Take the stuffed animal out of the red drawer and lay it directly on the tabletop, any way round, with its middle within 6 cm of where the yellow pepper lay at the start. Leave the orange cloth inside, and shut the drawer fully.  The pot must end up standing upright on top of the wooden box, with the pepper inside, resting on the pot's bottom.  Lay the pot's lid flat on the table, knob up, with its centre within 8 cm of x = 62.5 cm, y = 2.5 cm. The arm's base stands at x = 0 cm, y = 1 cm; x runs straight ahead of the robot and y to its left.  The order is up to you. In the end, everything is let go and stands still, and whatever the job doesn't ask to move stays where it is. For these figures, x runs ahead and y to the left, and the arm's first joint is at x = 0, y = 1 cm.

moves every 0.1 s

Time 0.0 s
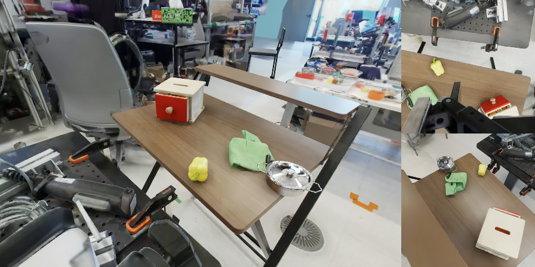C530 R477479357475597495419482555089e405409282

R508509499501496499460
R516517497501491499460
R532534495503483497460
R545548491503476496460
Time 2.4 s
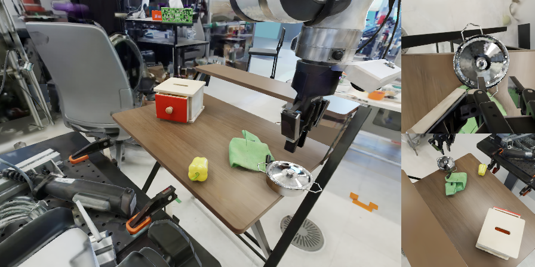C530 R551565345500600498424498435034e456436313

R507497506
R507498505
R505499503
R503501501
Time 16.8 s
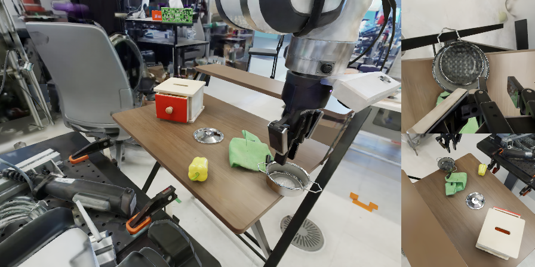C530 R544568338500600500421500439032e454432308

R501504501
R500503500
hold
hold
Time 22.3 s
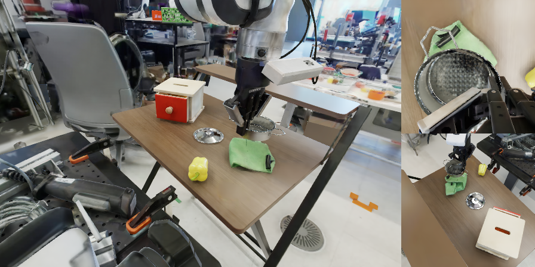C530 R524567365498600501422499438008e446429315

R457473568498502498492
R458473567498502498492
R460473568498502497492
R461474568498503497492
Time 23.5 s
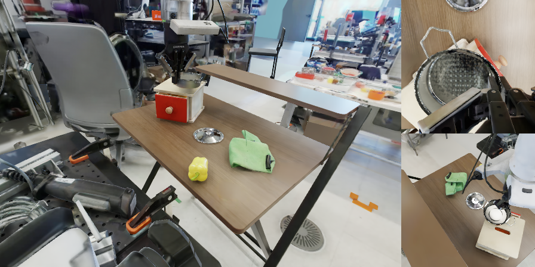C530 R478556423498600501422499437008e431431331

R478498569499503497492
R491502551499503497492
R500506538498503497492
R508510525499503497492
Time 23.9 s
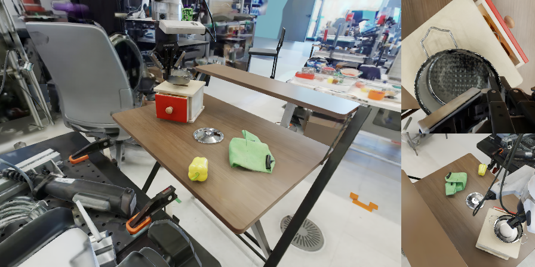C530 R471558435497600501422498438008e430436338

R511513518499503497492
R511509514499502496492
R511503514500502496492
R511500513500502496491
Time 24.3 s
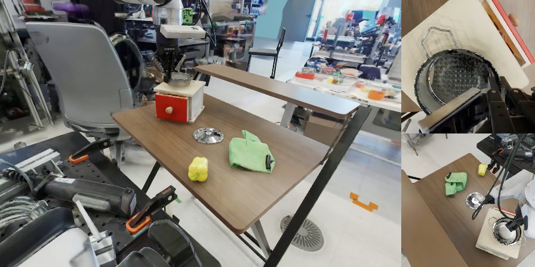C530 R471560436497600500422497438009e431438340

R510501513500502496491
R510501513500502496491
R510501513500502496491
R509500512500502497491
R507500509
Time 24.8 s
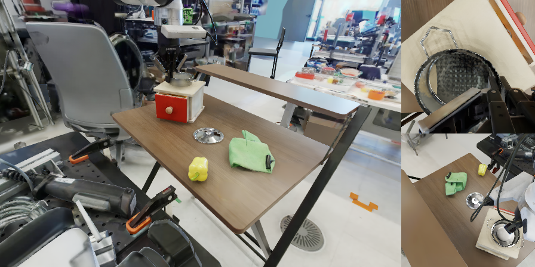C530 R473561439499600500421499439009e431440341

R504499505
R502499501
R500498499
R499498497
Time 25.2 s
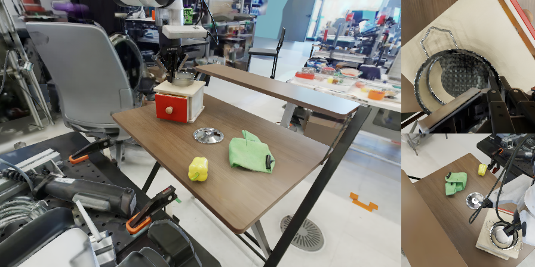C530 R474561440500600500421500439009e431441342

R499498497
R499498497
R499498497
R499499497
R499499498
R499499498
R499499498
R499499498
R499499498
R499499498
R499499498
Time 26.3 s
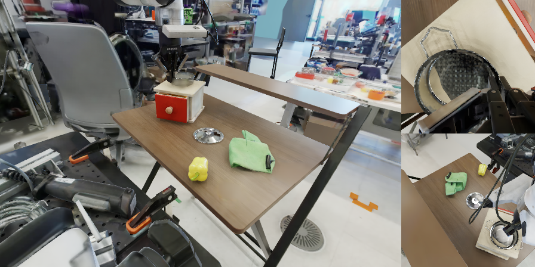C530 R474561440500600500421500439009e431441342

hold
hold
R499499499500500500517
R499499499500500500517
R499499499500500500517
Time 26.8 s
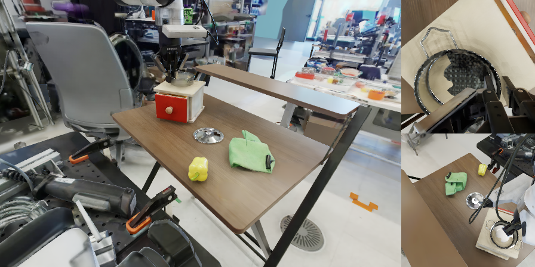C530 R473561439500600499421499439021e431441342

R500499500500500500509
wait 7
R500488500
R500475500
R501466496501501500540
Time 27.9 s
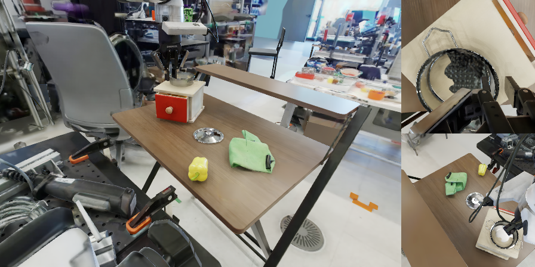C530 R473557439500600499421499439027e430439341

R502461493501502500540
R505474479501506500537
R508488466500509501528
R513504445500516501519
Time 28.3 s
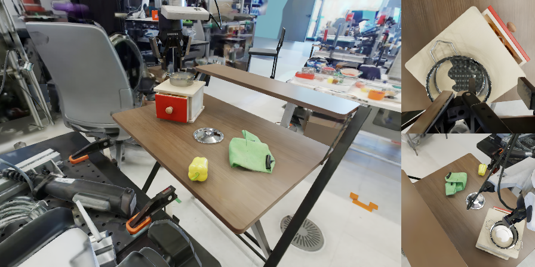C530 R476549434501600498417500444060e429433336

R518514431501521501510
R520519421502523501500
R520519416503523501500
R519518415504524500500
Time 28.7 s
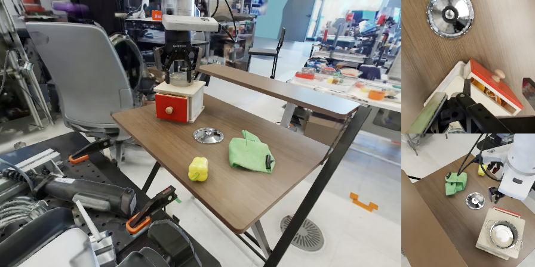C530 R484555410500600496407499462066e429427328

R518517416504524500500
R517516416504525500500
R518516418504525499500
R519516419504525499500
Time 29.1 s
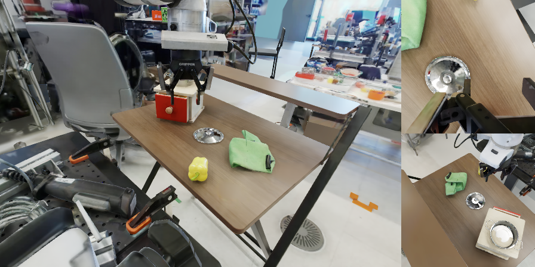C530 R491562383499600496401499486066e430422318

R520516420504525499500
R520516424504524499500
R521515428504523498500
R518511444504519498500
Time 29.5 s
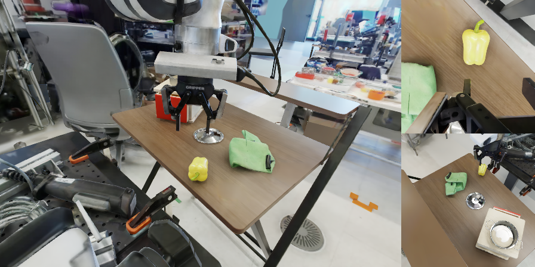C530 R497568358498600496400499509066e432420312

R515507459504515498500
R510502481504510498500
R507499495503505498500
R506497504503503497500
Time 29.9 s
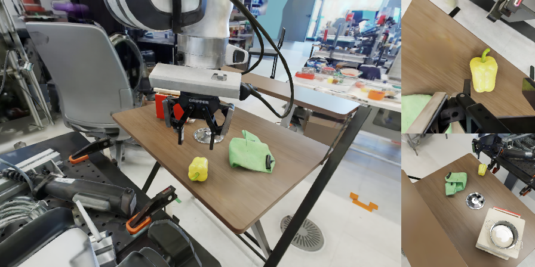C530 R499570349498600497402498518066e433419309

R506497506503502497500
R506497506503502497500
R505498506503501498500
R504498505
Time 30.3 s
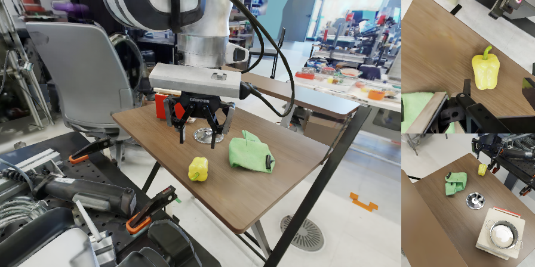C530 R500569350499600499402500520066e433419309

R502499504
R502499502
hold
hold
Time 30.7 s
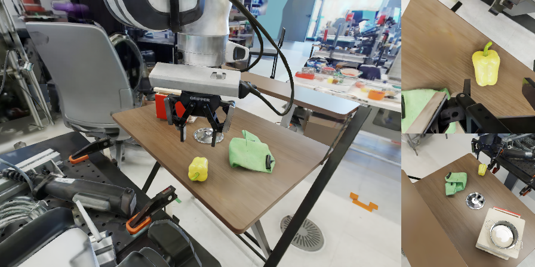C530 R500569351500600500402500521066e432419309

hold
hold
hold
hold
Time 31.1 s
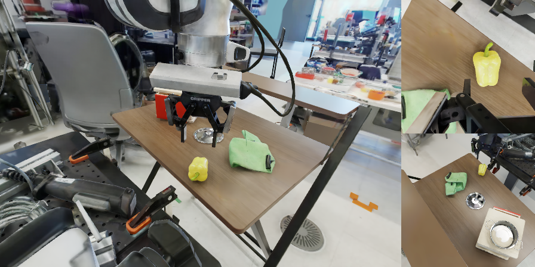C530 R500569350500600500402500520066e433419309

hold
hold
R500509500500498500500
R501518500500496500500
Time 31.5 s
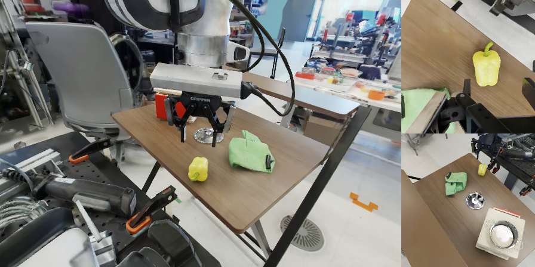C530 R500569351500600500402500519066e433419309

R502532500499495500500
R503544499499494500500
R503549499499495500500
R504548500499497500500
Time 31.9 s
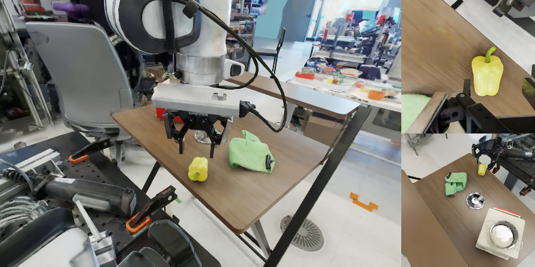C530 R499578350500600501401500513066e438423313

R505541501
R507535503
R508524504
R508516504
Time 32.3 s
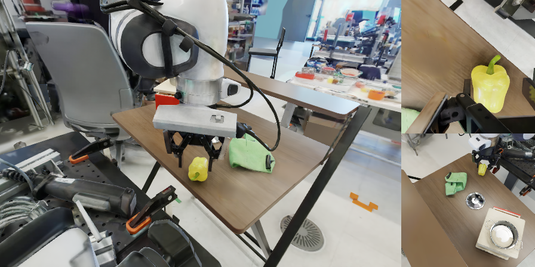C530 R499586349500600500401500513066e443428316

R507511504
R506508503
R505507503
R504507502
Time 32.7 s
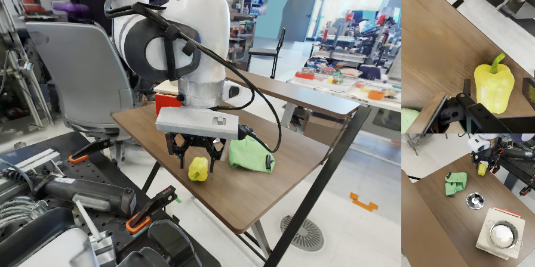C530 R500587350500600500401500513066e444429317

R503506501499500500460
R502504501499500500460
R501501500500500500460
R500499500500500500460
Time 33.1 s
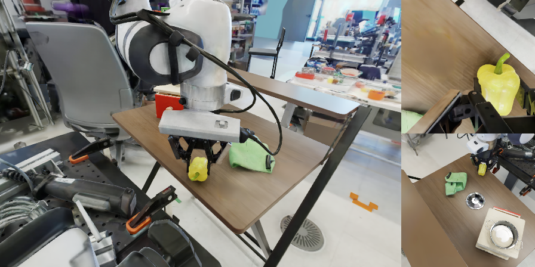C530 R501589350500600500401500513042e445430318

R499498500500500500460
R498499499500500500461
R498499499500500500461
R498499499500500500461
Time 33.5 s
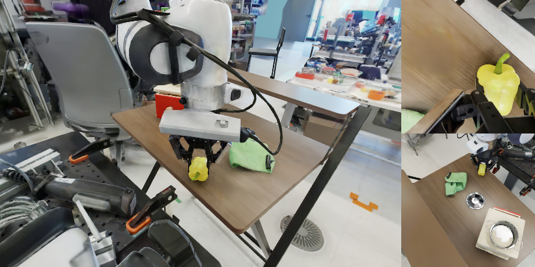C530 R501589351500600500401500513039e445430318

R498499499
R498499499
R498499499
R498499499
R498497499
R499495499
R499495499
R499495499
R499495499
R499495499
R498495499
R498496499
R498497499
